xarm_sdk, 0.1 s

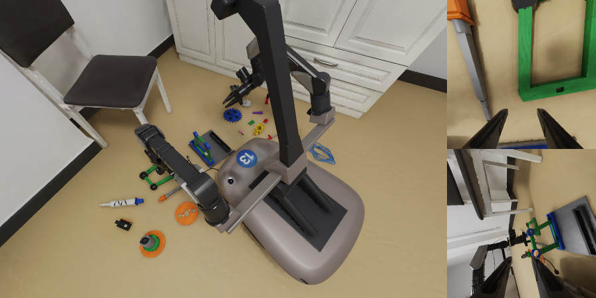R 346 -118 316, 21 91 -37, -26 -31 -91, 29. L 353 280 66, -3 -29 -96, 99 -16 2, 44. Camera -182 429 1061, 38 -38 -85, -71 -71 0
right.set_servo_cartesian([345.9, -118.1, 315.7, -112.0, 9.9, -16.8])
right.set_gripper_position(254)
left.set_servo_cartesian([353.1, 280.3, 65.7, 178.9, 16.7, 80.2])
left.set_gripper_position(392)

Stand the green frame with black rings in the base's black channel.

right.set_servo_cartesian([346.2, -118.0, 315.6, -112.0, 9.9, -16.8])
left.set_servo_cartesian([359.7, 302.1, 68.8, 179.1, 13.6, 79.8])
left.set_gripper_position(394)
